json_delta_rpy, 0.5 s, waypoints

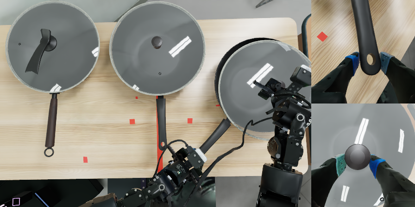R 394 -371 164, 45 -30 -84, -53 -85 1, 34. L 184 -135 87, 32 -64 -70, -80 -58 16, 30. Camera 294 -9 851, 9 1 -100, -2 -100 -2

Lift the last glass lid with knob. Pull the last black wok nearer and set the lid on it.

{"right": {"position": {"x": 22.2, "y": 2.7, "z": 5.6}, "rotation": {"roll": -0.3, "pitch": -0.8, "yaw": 0.9}, "grip": 0.00}, "left": {"position": {"x": -0.5, "y": -0.1, "z": 0.1}, "rotation": {"roll": 0.1, "pitch": 0.1, "yaw": -0.1}, "grip": 0.00}}
